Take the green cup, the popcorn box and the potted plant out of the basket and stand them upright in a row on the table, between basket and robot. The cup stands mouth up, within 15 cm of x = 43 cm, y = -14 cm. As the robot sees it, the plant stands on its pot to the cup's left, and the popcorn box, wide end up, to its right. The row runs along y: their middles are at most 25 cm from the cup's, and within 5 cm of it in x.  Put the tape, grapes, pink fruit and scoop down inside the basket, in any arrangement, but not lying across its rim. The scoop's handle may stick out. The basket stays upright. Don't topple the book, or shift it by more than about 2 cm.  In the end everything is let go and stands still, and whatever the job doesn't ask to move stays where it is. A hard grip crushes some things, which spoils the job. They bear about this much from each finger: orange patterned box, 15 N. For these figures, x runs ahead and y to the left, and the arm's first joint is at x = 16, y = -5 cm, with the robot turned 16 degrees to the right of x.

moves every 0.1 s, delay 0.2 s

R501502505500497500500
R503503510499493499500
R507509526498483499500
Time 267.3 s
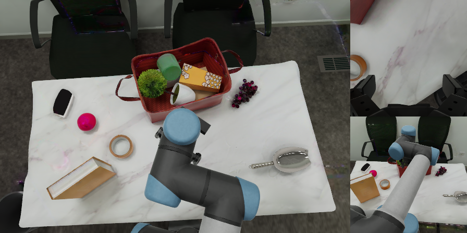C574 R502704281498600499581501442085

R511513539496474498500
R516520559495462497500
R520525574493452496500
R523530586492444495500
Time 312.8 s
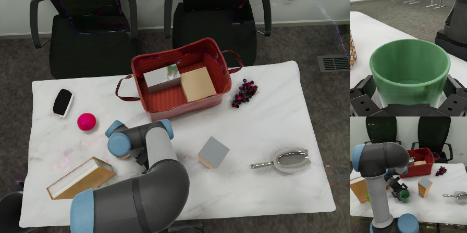C574 R498768266574536444439501420085

R472477521533526492500
R473479521541535487500
R474480521547541484500
R477483520550547481500
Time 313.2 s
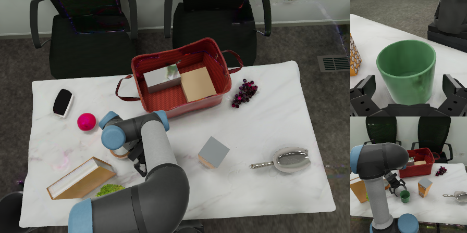C574 R491762271568544442431516430085

R479485520550551479500
R483488518549555478500
R485490517547557477500
R488493516544560477500
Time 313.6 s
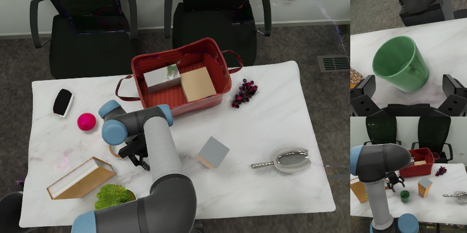C574 R485758275555559440417548471085

R491495515542562477500
R493497514540563478460
R494499513539565478460
R492499514537566479460
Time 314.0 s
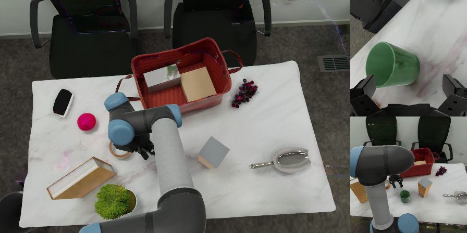C574 R482757279538572442429563532085

R490499514536567480490
R486499516534568481464
R483499517532569483479
R478499519530571485489
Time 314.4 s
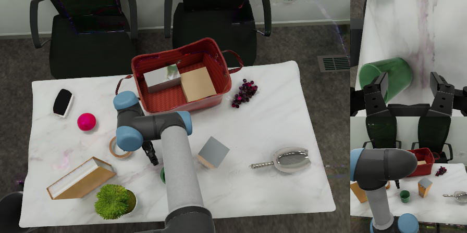C574 R480757282523584451472554579050

R475498520529572486489
R469497522528573489500
R465497524527573491500
R461496525526573493500
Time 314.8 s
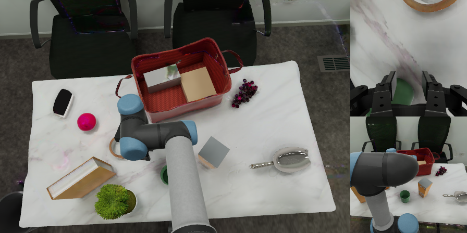C574 R475757286510593464530531590034

R458496526525572494500
R460496524523567496500
R463496522521561497500
R470496517516548498500
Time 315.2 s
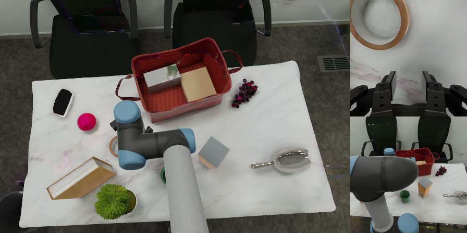C574 R466757292502598482579510561034

R477497513512536498500
R485497509508523499500
R492499505505514499500
R496500503503507500500
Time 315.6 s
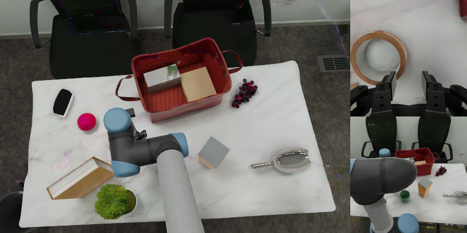C574 R458756297500600497597501523034

R499500501501504500500
hold
hold
hold
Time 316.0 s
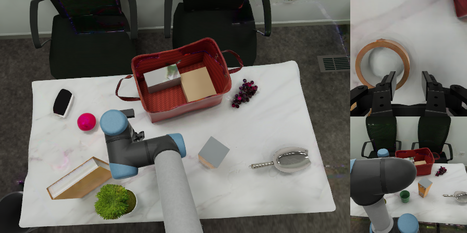C574 R456755298500600500599500514034

R499505500
R499510500
R498520499
R497529499
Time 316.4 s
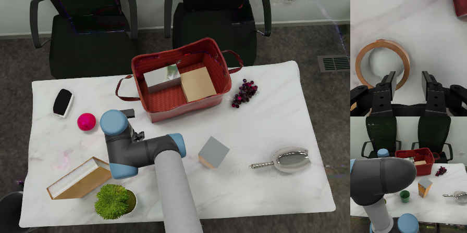C574 R456756298500600500599500513034

R497532499
R497533499
R498532499
R499530500
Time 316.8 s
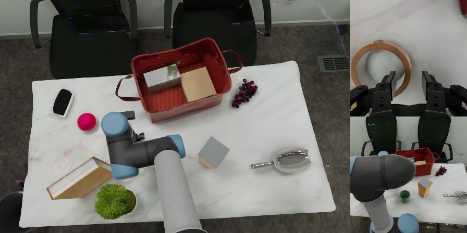C574 R456762298500600500599500513034

R499527500
R500524500
R500518500500500500466
R500513500500500500466
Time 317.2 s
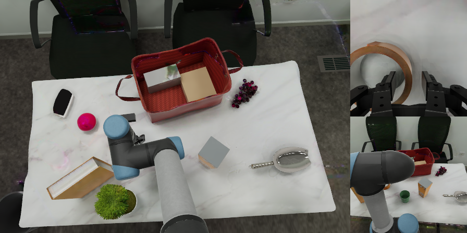C574 R456769298500600500599500513034

R500509500500500500466
R500506500
R500503500500500500481
R500499499500500500489
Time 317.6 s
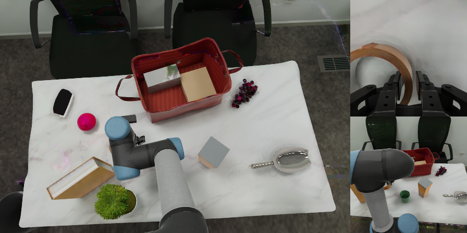C574 R456772298500600500599500513015

R500494499500500500489
R500490499500499500489
R500481499
R500474500
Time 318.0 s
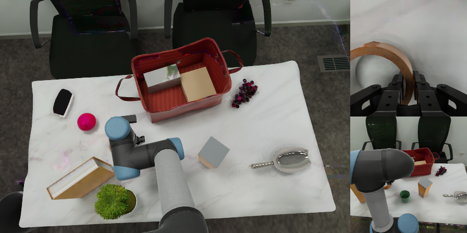C574 R456772298500600500599500513011

R500464501
R499457501
R499460501
R499465501
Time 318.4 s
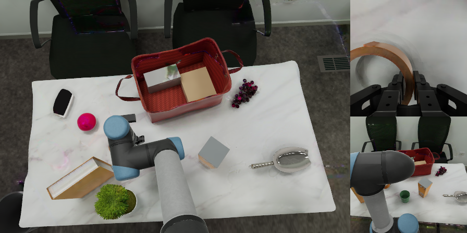C574 R456767297500600500599500513011

R499475502
R499483502
R500489502
R500493502
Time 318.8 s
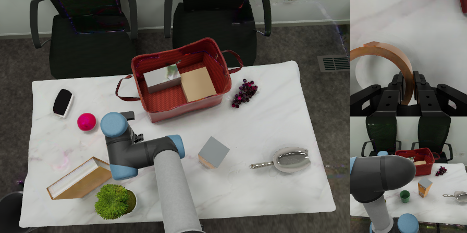C574 R456759297500600500599500513011

R500495502
R500496502
R500498501
R500499501
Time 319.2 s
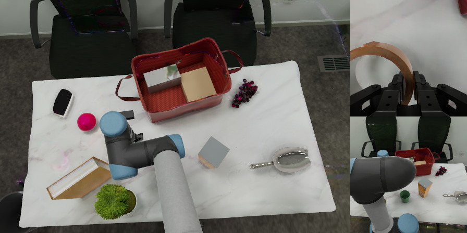C574 R456758297500600500599500513011

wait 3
R502495503
R503490505
R508474512500501501490
R512460519
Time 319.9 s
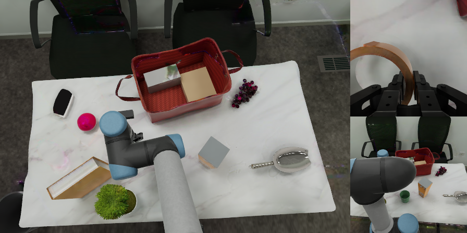C574 R456757298500600500599500514011

R518441528501501503490
R523425535501501504490
R529418544502502504490
R535414550502502504490
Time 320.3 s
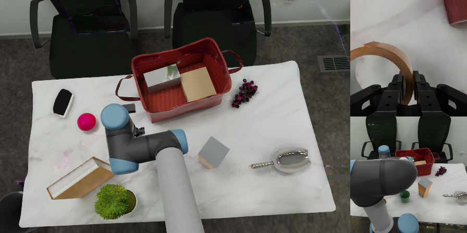C574 R458748302499600501599501513011

R543422559501503503490
R550431567501504502490
R557450575500505501490
R563466580499506499490
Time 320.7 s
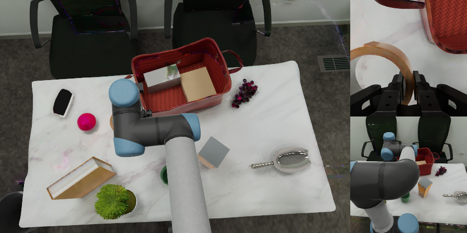C574 R466729314496600502599504512011

R567489582499506498490
R571506581498506497490
R569533567498505497490
R566556553498504497490
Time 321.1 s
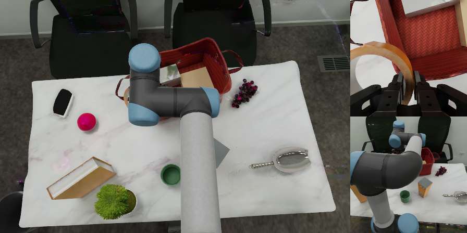C574 R480718333496600503600504507011

R556574533498502497490
R547585518498501497490
R534585507
R524583501
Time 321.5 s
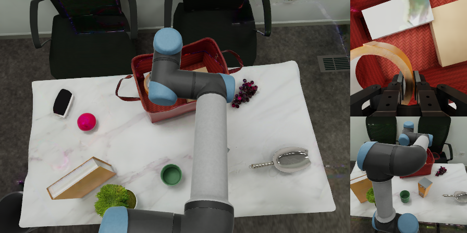C574 R496729347499600502600501504011

R514578498
R508575497
R504566497
R502558497
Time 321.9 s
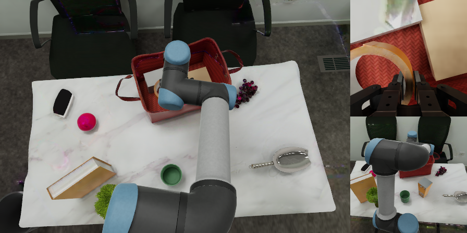C574 R503747348500600501600500504011

R501549497
R501543497
R501536497
R501532497
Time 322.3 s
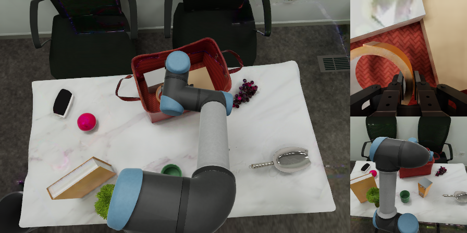C574 R503761348500600501600500504011

R501524497
R501517498
R501512498
R500508498
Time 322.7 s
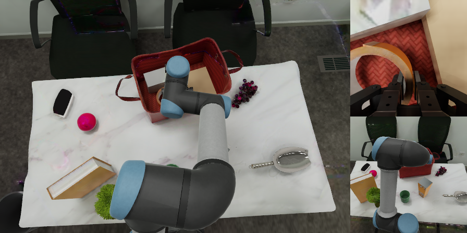C574 R503768348500600501600500504011

R500506497
R500505497
R500505497
R500504498
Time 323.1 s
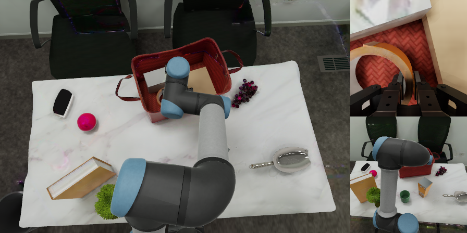C574 R503769348500600501600500504011

R500502499
hold
hold
hold
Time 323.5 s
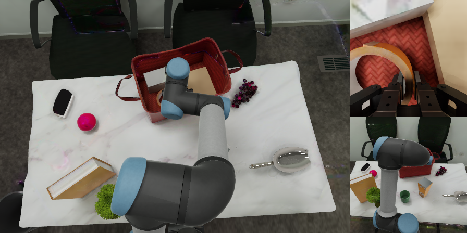C574 R503770347500600500600500504011

hold
R500499500500500500521
R500500500500500500521
R500499500500500500521
R500499501500500500521
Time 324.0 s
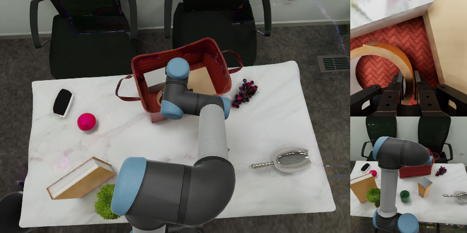C574 R503770347500600500600500504011

R500493501500500500512
R500487501
R501472501
R501458501
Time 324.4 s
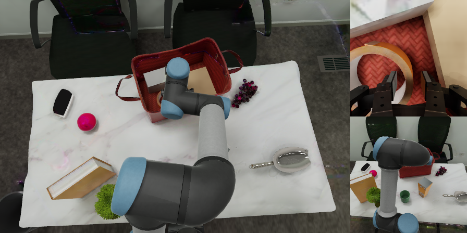C574 R503770347500600500600500504032

R507447504
R513440507
R526432513502499500500
R538426518503499501500
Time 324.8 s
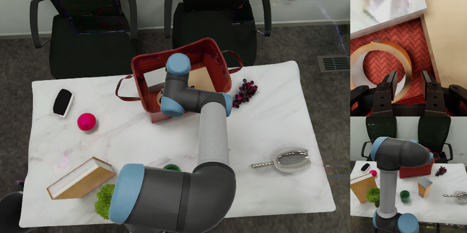C574 R504762347500600500600500503032

R553423520504499501500
R565422519504500502500
R577429513504501504500
R586436507504502505500
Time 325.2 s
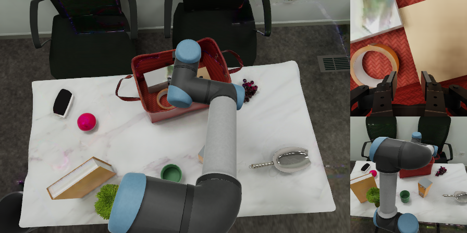C574 R512746351500600501600500504032

R594447499504503507540
R599456493504504508540
R603467488504505509540
R605475484504506509540
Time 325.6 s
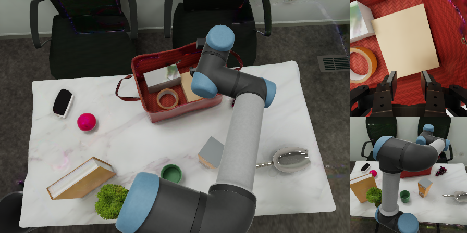C574 R532731353496600504600504502032

R604493482504508510532
R602509481504510510517
R587537484505512510506
R572560487505514510506
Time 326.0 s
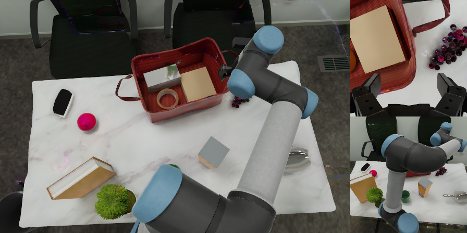C574 R557725350488599507599512497072

R553571490505514509500
R539576492504514508500
R526565495503511506500
R517552496502509505500
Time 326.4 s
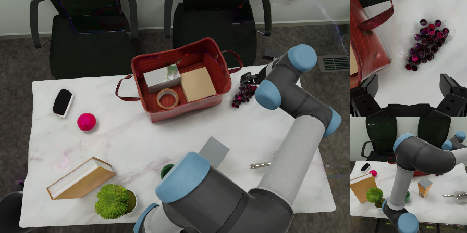C574 R576737346481597513597520487078

R509535498501506503500
R505522499501504502500
R502512499
R500507500
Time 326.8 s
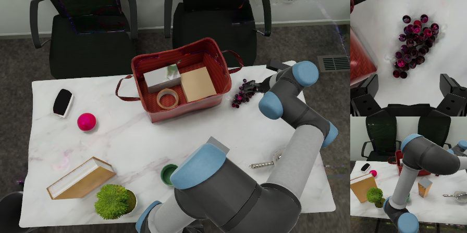C574 R581750345479596516595524480078

R500504500
R499503500
R499502500
hold
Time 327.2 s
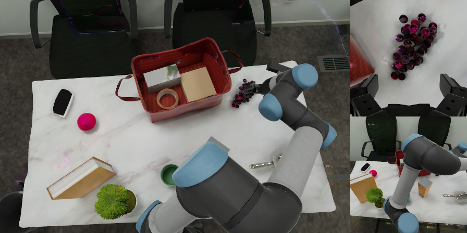C574 R581751345478596517594525479078

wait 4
R499505501
R498510502
R496522504
R494532506
